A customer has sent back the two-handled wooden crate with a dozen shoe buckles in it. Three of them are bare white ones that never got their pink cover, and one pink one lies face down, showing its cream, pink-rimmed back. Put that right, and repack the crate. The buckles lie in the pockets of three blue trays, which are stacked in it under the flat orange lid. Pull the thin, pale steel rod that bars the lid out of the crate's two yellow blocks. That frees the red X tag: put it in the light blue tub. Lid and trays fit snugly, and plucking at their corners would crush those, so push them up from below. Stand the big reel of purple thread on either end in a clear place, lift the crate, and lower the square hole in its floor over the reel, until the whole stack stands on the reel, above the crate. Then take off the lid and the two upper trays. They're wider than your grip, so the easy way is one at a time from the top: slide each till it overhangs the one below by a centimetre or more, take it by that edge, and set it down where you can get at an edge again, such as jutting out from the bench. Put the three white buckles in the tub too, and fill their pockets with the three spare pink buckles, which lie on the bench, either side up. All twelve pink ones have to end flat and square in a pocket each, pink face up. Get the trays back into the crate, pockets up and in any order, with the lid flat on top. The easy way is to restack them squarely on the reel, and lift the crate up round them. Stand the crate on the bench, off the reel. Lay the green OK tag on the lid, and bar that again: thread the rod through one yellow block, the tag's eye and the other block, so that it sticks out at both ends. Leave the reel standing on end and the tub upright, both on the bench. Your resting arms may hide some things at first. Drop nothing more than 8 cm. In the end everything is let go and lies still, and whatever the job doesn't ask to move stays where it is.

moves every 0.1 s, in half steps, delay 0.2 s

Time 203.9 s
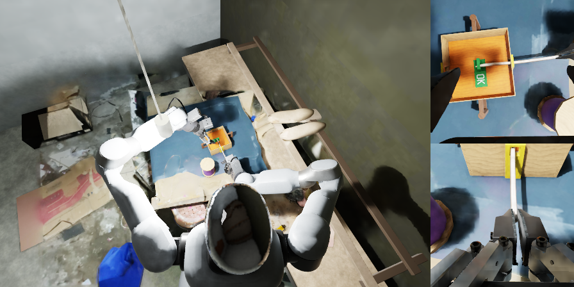C560 R512819408475565572592494538006e608726341 L494784426556582513528496404098e406688343

R492500522
R491498524
R495500515
R497500513
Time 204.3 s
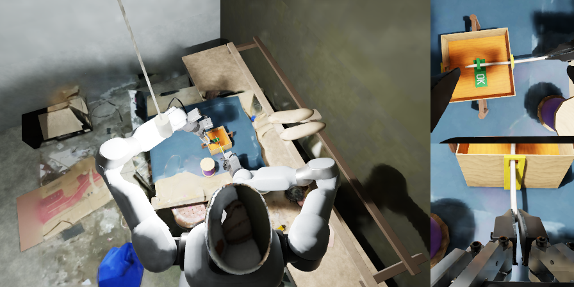C560 R510819412475565572593494538006e606726342 L494784426556582513528496404098e406688343

R497500513
R495498515
R495500515
R495500515
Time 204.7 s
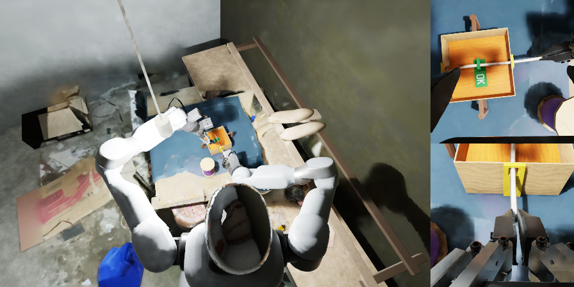C560 R509819415475565572593494537006e604726343 L494784426556582513528496404098e406688343

R496500511
R499498506
hold
hold
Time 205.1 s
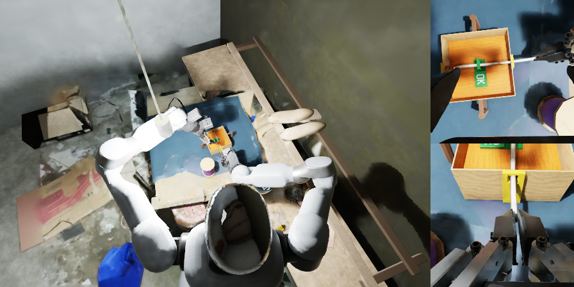C560 R509819417475565572593494537006e603726344 L494784426556582513528496404098e406688343

hold
R497500505
R496502509
R494502511
R496502511502500502495
R493500518
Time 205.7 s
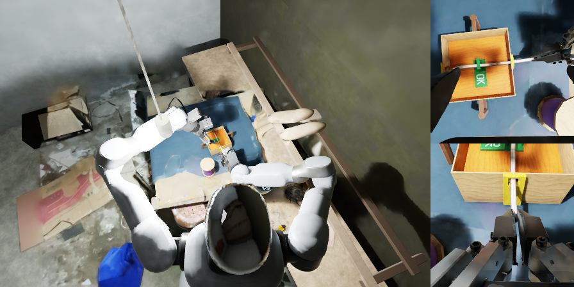C560 R508819418475564572593494538006e602726344 L494784426556582513528496404098e406688343

R492502522
R493502516
R497500513
R497500513
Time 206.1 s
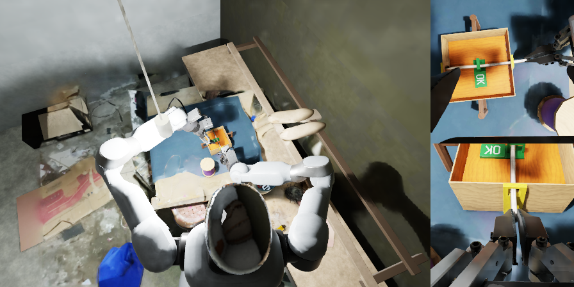C560 R506819421474564573593494538006e601727345 L494784426556582513528496404098e406688343

R495500515
R495500515
R495500515
R495500515
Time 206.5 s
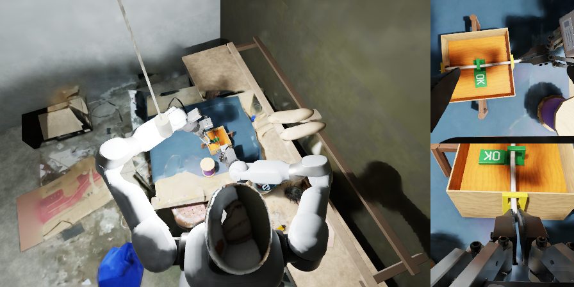C560 R505819424474564573593494538006e599727346 L494784426556582513528496404098e406688343

R496500511
R499500504
hold
hold
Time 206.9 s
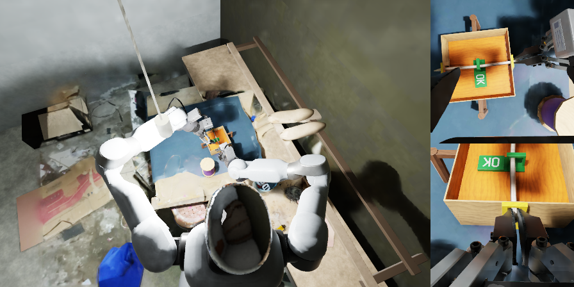C560 R505819426474564573593494537006e598727346 L494784426556582513528496404098e406688343

hold
R501500496
R503500493
R503500493500500500515
R504502497500500500515
R502502500500500500512
R504502499500500498505
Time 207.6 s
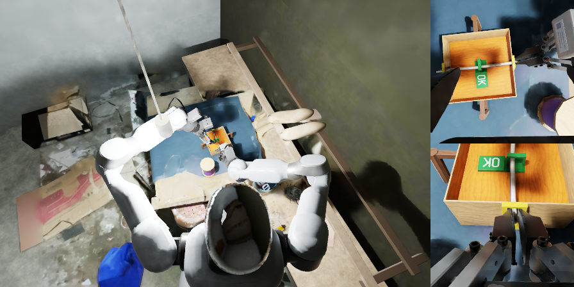C560 R505819425474564573592495538016e598727346 L494784426556582513528496404098e406688343

R504502499
R504502501
hold
R512482479
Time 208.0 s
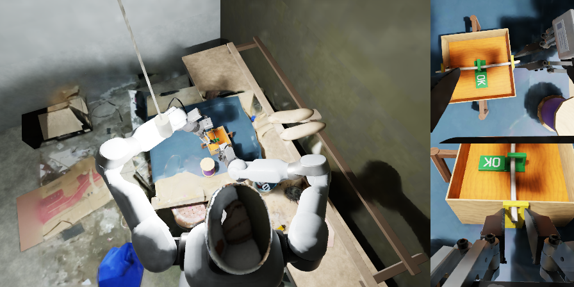C560 R505819424474564573592494538020e600725346 L494784426556582513528496404098e406688343

R520460457
R518430447500500500530
R510412449498498502530
R502438471500498502522
R498476490500498502506
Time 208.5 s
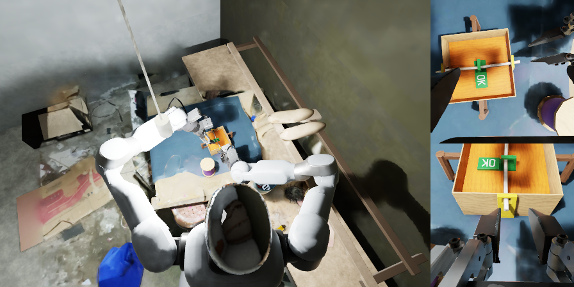C560 R509807417475564573593494537045e605722345 L494784426556582513528496404098e406688343

R501504494
R503504495
R504504497
R504504497
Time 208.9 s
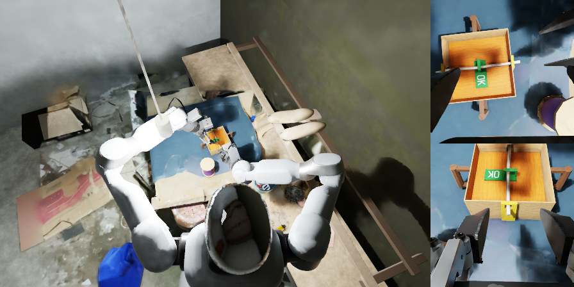C560 R508804416474563573592495538050e608719344 L494784426556582513528496404098e406688343

R504504497
R504506497
R504504497
R504504497
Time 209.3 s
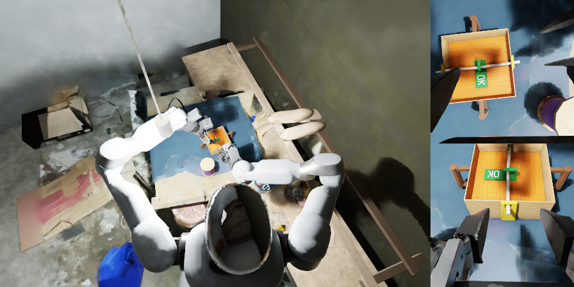C560 R508804416474563573592495538050e608719344 L494784426556582513528496404098e406688343

R504504497
R504504497
R504504497
R502504498
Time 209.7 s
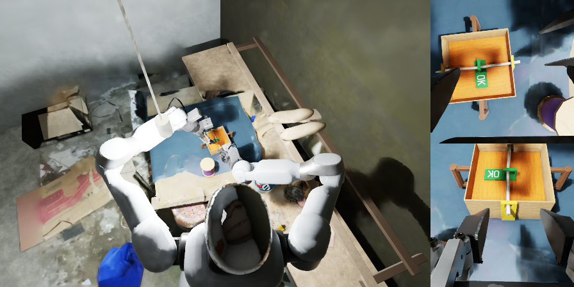C560 R508804416474563573592495538050e608719344 L494784426556582513528496404098e406688343

R502504498
hold
hold
hold
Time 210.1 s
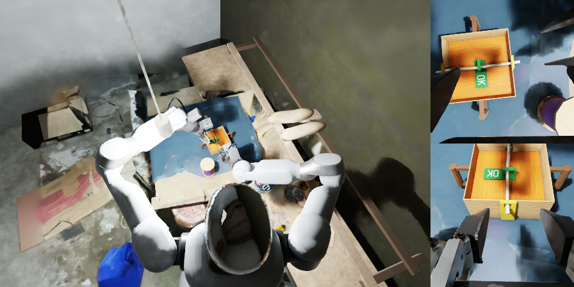C560 R509804416474563573592495538050e608719344 L494784426556582513528496404098e406688343

done
